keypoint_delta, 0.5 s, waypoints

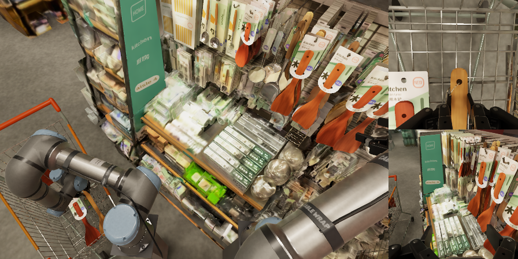R 445 468 315, -44 53 72, 86 1 51, 88. L -691 1435 445, 13 99 -4, 73 -7 68, 27. Camera 1884, 1 84 55, 100 -1 0

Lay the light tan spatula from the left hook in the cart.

R500500500 L505507500478503483517499520
